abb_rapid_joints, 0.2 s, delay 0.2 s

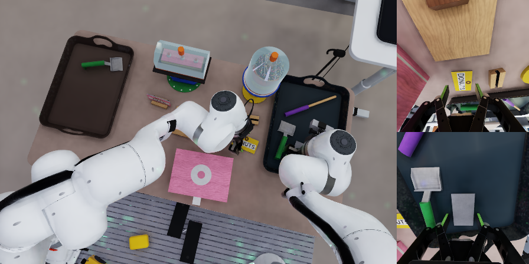R joints 5 -6 -4 -148 0 143 13, 440 -411 11, -1 0 -100, -18 -98 0, 77. L joints -56 37 7 -86 -28 134 -110, 459 -196 31, -6 -33 -94, 98 -17 -1, 73. Camera 232 -73 1048, 21 5 -98, 22 -98 0
T_ROB_R: MoveAbsJ [5.4,-5.7,-4.2,-147.8,-0.3,142.9,12.6], vmax, fine, tool0;
T_ROB_R: g_MoveTo 76.5;
T_ROB_L: MoveAbsJ [-55.5,37.4,7.3,-86.4,-27.7,133.6,-110.2], vmax, fine, tool0;
T_ROB_L: g_MoveTo 73.2;

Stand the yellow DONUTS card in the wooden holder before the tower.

T_ROB_R: MoveAbsJ [5.4,-11.7,-4.1,-145.6,-0.8,134.7,13.0], vmax, fine, tool0;
T_ROB_R: g_MoveTo 76.4;
T_ROB_L: MoveAbsJ [-55.5,40.0,6.8,-84.6,-28.6,134.7,-109.8], vmax, fine, tool0;
T_ROB_L: g_MoveTo 73.0;
